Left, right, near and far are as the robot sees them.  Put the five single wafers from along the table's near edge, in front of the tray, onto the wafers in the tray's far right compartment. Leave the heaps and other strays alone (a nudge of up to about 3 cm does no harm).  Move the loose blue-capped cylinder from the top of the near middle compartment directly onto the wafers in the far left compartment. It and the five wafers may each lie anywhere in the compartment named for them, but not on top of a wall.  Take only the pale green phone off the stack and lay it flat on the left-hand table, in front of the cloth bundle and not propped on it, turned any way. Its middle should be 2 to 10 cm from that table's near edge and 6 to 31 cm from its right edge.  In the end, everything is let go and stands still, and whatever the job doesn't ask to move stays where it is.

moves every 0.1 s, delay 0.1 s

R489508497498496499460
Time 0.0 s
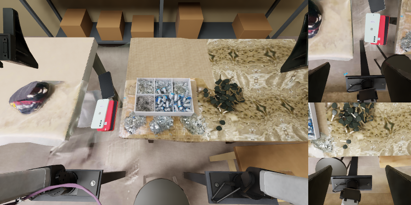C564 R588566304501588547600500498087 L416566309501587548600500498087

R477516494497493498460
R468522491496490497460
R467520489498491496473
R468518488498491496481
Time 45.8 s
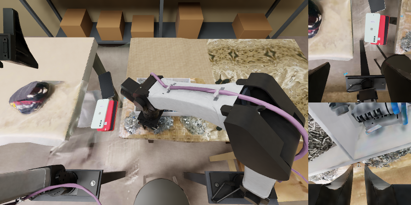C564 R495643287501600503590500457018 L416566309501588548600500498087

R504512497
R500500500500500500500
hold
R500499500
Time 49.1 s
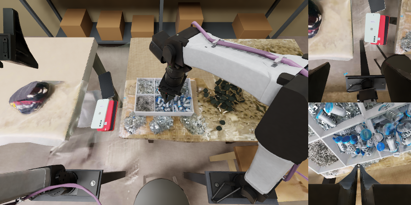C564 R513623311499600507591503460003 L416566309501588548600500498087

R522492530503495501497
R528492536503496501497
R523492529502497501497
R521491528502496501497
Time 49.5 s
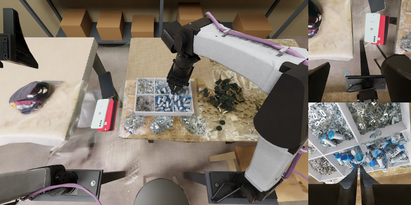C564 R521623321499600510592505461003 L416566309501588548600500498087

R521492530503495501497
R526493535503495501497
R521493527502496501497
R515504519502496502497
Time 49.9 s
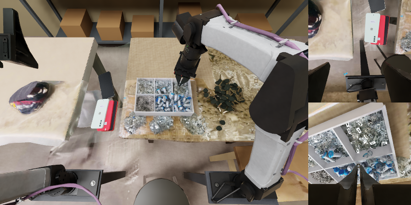C564 R527623330499599511593506463003 L416566309501588548600500498087

R508512512501496502497
R507518509500497502497
R510522504498498501497
R509519502497498500497
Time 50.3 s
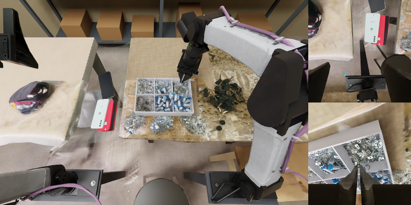C564 R531627336498599514593507465003 L416566309501588548600500498087

R507514500
R504510500
R504509499
R504509498
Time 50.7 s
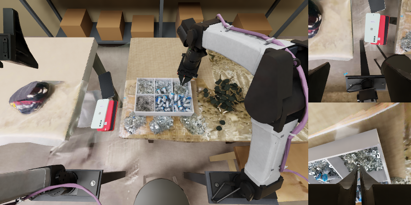C564 R532632337498599513594506466004 L416566309501588548600500498087

R504509498
R504509498
R504508498
R504506498
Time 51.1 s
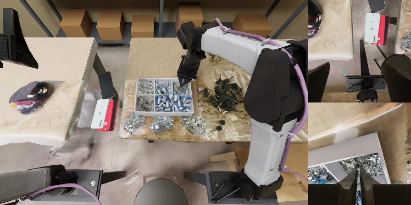C564 R532635337498599513594506466004 L416566309501588548600500498087

R504503498
R504501499
R503500499
R504500499
R503500499
R503500499
R503500499
R503500499
R504500499
R503500499
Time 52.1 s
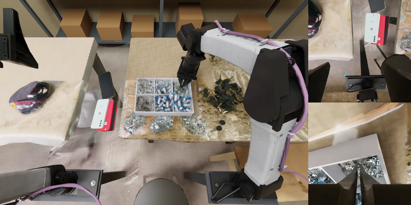C564 R532636336498599513594506466004 L416566309501588548600500498087

R502500499
hold
hold
hold
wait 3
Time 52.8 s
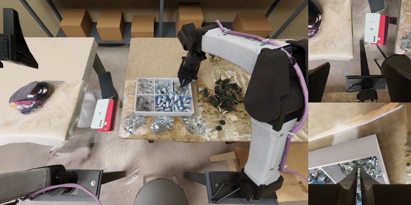C564 R533636336497599512594507466004 L416566309501588548600500498087

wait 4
R501500500500500500517
R501500500500501500517
R500500500500500500512
hold
hold
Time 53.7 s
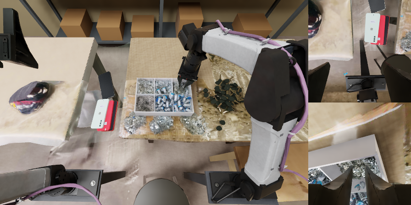C564 R533636336497599512594507466019 L416566309501588548600500498087

hold
R500485500
R500470500
R489453496501499500500
R478442496505498501500
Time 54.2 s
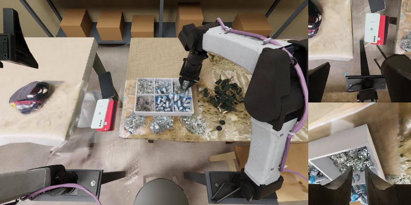C564 R534634333500600506594502466019 L416566309501588548600500498087

R469454488506498502500
R461466481507499502500
R459472475507500502500
R471476479506501502500
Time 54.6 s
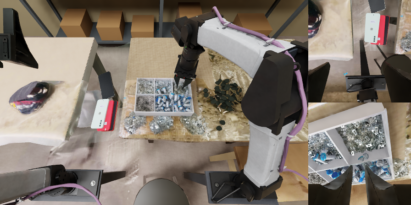C564 R527626327500600504595501470019 L416566309501588548600500498087

R474479478505502501500
R473481475505503501500
R469482471505502501500
R474481477506502501500
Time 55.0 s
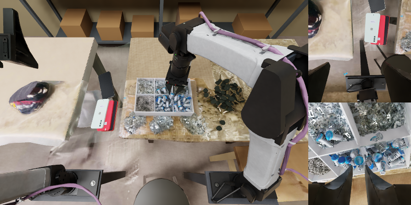C564 R519625318501600502596500471019 L416566309501588548600500498087

R474480478506502501500
R473481477506503501500
R470482473506503501500
R475482478506502501500
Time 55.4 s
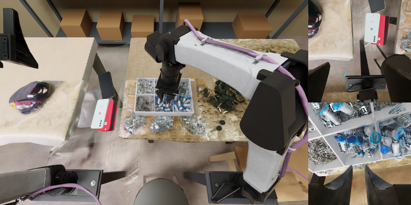C564 R510625309501600502596499472019 L416566309501588548600500498087

R475482478506502501500
R474482476506503501500
R471482472505503501500
R475482477505502501500
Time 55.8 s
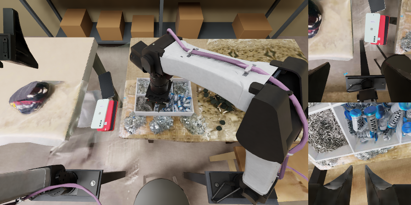C564 R503625302502600502596499473019 L416566309501588548600500498087

R475484479506503502500
R471486479506503503500
R467488474505502502500
R472489480505502502500
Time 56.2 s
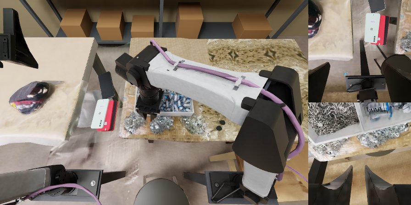C564 R496625293504600501596497474019 L416566309501588548600500498087

R477501488505502502500
R481513494504503502500
R485521495503502501500
R490523491
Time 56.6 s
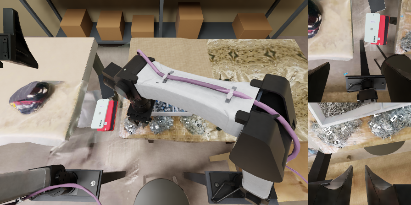C564 R489625286502600502597499475019 L416566309501588548600500498087

R492519490
R493514494
R495512497502501499500
R496511498
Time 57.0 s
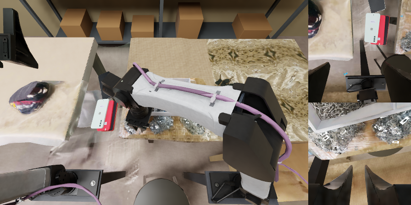C564 R487633284503600502597498475019 L416566309501588548600500498087

R497511498
R496510498
R496509498
R496509499
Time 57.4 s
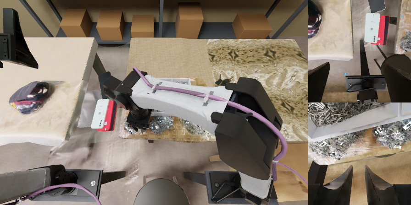C564 R487636284503600501597497475019 L416566309501588548600500498087

R497506499
R497504498
R496501499
R496501499
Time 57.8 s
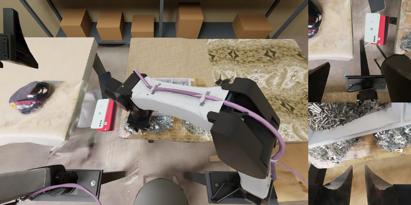C564 R487638284504600501597497474019 L416566309501588548600500498087

R495500499
R496500499
R495500499
R495500499
R495500499
R496500499
R495500499
R497500500
R497500500
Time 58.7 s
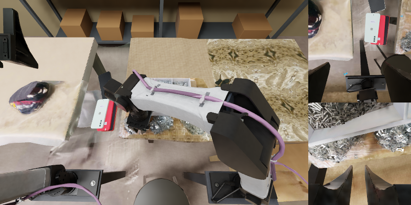C564 R487638283503600501597497474019 L416566309501588548600500498087

R497500501
R498500501
R498500501
R498500501
R497500501
R498500501
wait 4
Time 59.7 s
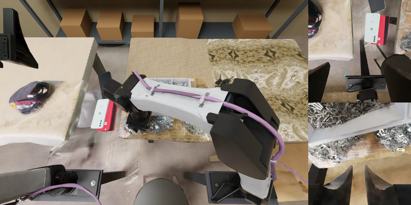C564 R487638283503600502597497474019 L416566309501588548600500498087

hold
hold
hold
hold
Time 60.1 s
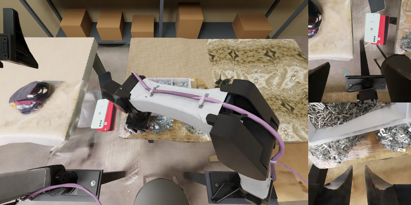C564 R486638283504600503596497474019 L416566309501588548600500498087

hold
R499503499499499500500
R499505499
R499506499
R500509498499498500500
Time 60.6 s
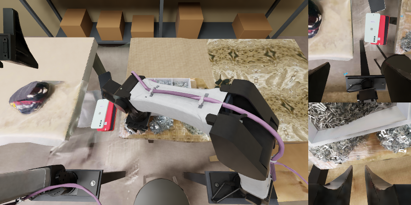C564 R486638284503600504596498474019 L416566309501588548600500498087

R501511497
R501509497499497499500
R501509497499498499500
R501510498
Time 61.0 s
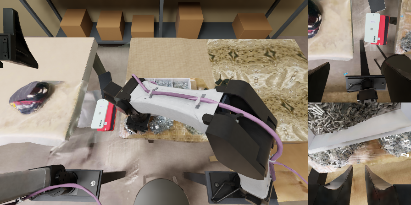C564 R486641284503600504597498474019 L416566309501588548600500498087

R501509498
R503509498
R503509498
R503509498
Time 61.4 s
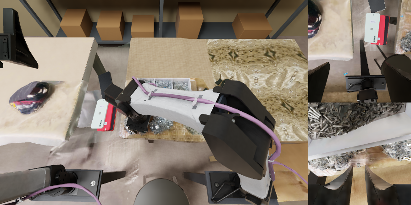C564 R486643283503600504597498474019 L416566309501588548600500498087

R500500500500500500500
hold
R500499500
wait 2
R500500500500500500481
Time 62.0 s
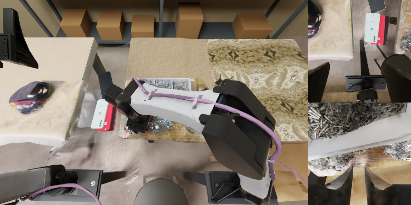C564 R486643283503600504597499474019 L416566309501588548600500498087

R500502500500500500481
R500502500500500500494
hold
hold
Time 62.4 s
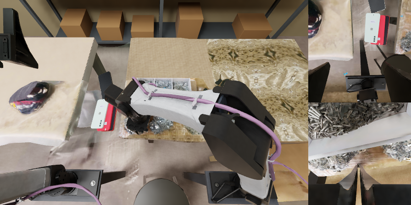C564 R486643283503600504597499474003 L416566309501588548600500498087

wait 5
R500489500
R500476500501499500497
R501455505502498502497
R497435511504497505497
R504430527506496508497
R513432540508495510497
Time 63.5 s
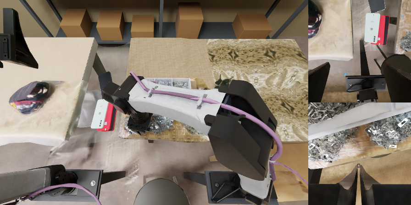C564 R489635282508600501597492475003 L416566309501588548600500498087

R523450547507495509497
R529467547506495506497
R529477541505494505497
R528479538505493505497
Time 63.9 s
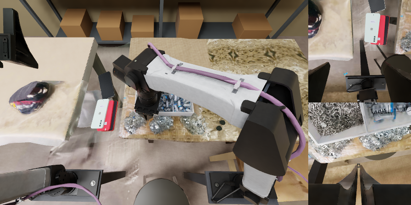C564 R496625294504600505597497476003 L416566309501588548600500498087

R530479537504493504497
R530480537505494505497
R529481538505494505497
R529481538505494505497
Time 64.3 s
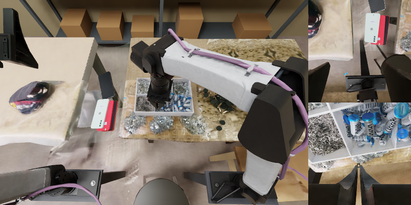C564 R505625303504600505598497478003 L416566309501588548600500498087

R529481537505494505497
R527481539505494505497
R526481541506493506497
R525484541505493505497
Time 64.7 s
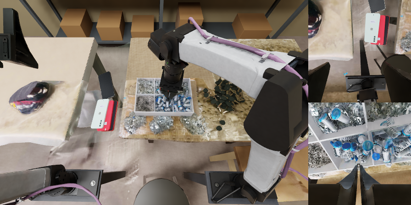C564 R516624315502600507598499480003 L416566309501588548600500498087

R527490539503493504497
R527495538502494504497
R527499535501494504497
R520509526501494504497
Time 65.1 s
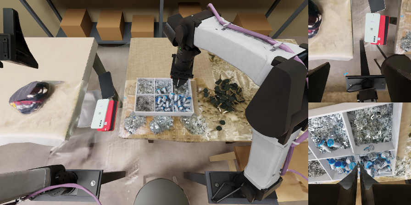C564 R524622326501599511598502482003 L416566309501588548600500498087

R511515518501494504497
R505519511500495504497
R505522503497496502497
R506521501497497502497
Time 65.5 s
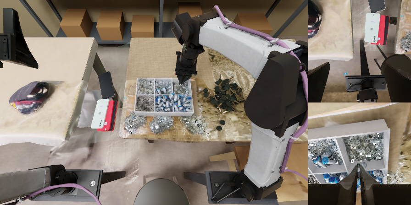C564 R529627334499599515599503486003 L416566309501588548600500498087

R506517501497498502497
R504512500498499503497
R503511501498499503497
R503511500498499503497
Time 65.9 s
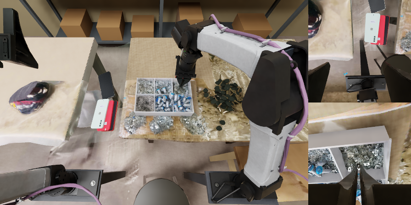C564 R530632334499599514599503487003 L416566309501588548600500498087

R503510500498499503497
R503511500497499502497
R503509500497499502497
R503506501498499503497
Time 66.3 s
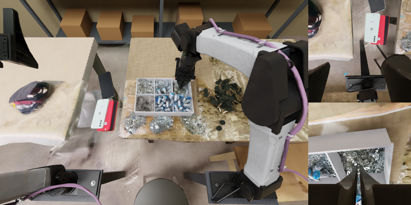C564 R530635334499599513599502487003 L416566309501588548600500498087

R502503501499499503497
R503501500499499503497
R503500501499499503497
R503499501499499503497
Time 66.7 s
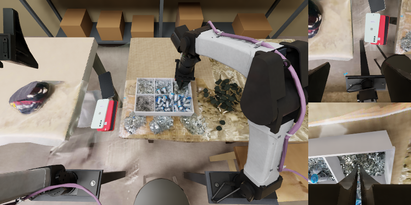C564 R530636334500599513599502486003 L416566309501588548600500498087

R502498502499499503497
R502498502499499503497
R502498502499499503497
R502498502499499503497
R502498502499499503497
R502498502
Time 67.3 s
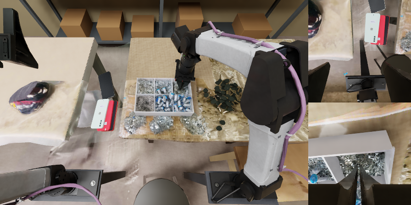C564 R530637334499599513599503487003 L416566309501588548600500498087

R501498501
R499498501
R498498501
R499498501
